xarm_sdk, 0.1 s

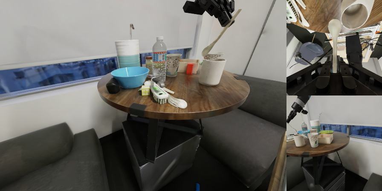R 427 55 228, -63 25 -74, -29 -95 -8, 11. Camera 276 481 178, 73 -50 -47, -59 -81 -5
arm.set_servo_cartesian([427.5, 55.3, 227.6, -174.1, 42.2, -13.1])
arm.set_gripper_position(109)

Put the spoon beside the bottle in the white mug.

arm.set_servo_cartesian([425.4, 15.2, 235.6, -178.4, 58.0, -22.5])
arm.set_gripper_position(0)
